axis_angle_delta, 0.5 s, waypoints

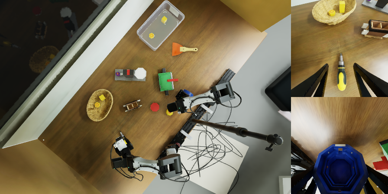R 153 -91 57, 1 -45 -89, 100 8 -3, 74. L 305 415 104, 65 -24 -72, -35 -94 0, 54. Camera 314 157 1424, 4 -5 -100, -77 -64 0

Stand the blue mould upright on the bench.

right position: 0.1 -0.6 2.1; rotation: 1.00 0.03 -0.07 21.4; gripper: 3.4
left position: 0.0 0.0 0.0; rotation: -0.68 -0.24 -0.70 0.4; gripper: 5.5
